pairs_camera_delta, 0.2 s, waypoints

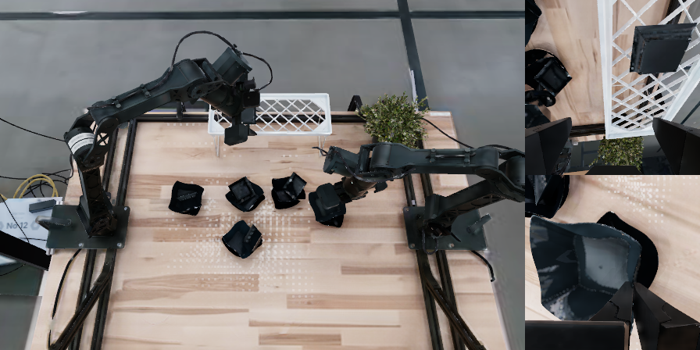R 215 64 1016, -20 40 89, 91 -26 32, 1. L -26 -146 974, 55 26 80, -1 -95 31, 79. Camera 1049, 0 -41 -91

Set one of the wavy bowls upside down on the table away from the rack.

R: position x=-33 y=-4 z=-6 rotation rx=+6.9 ry=-13.8 rz=-12.4 grip=-1 | L: position x=+16 y=+57 z=-36 rotation rx=+2.6 ry=+9.2 rz=-3.6 grip=+1
